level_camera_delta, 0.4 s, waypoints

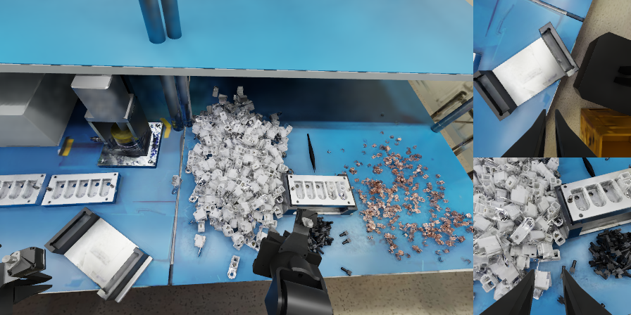R 123 460 92, 8 71 70, 97 11 -21, 30. L -273 420 1, 31 94 14, 41 0 -91, 10. Camera 553, 7 86 51, 100 -8 0

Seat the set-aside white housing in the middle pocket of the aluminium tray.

R410527455498511489501 L500500500500500500499
